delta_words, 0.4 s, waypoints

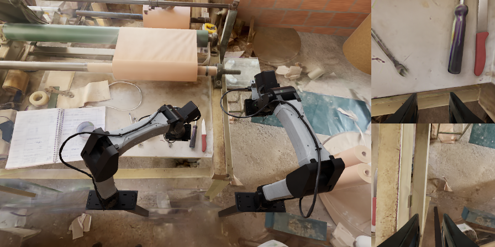R 287 715 435, -2 93 36, 100 0 5, 26. L -6 812 357, 12 98 16, 99 -10 -7, 35. Camera 927, 2 89 46, 100 -2 0

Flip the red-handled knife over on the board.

R left 26 down 27 away 20 tipnear 1 close 1 L right 82 down 42 near 5 tipnear 4 tipright 2 close 1
